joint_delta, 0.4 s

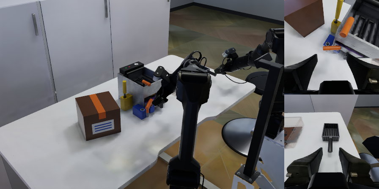R joints -40 95 -40 -73 -32 49, 369 -450 77, 82 -5 -56, -5 -100 1, 44. L joints -52 107 -88 36 65 -94, 353 32 115, 54 22 -81, 46 -89 7, 81. Camera -366 801 762, 63 -58 -52, -68 -73 0

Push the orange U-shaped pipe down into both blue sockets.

R499500503497499503501 L500500500500500500501
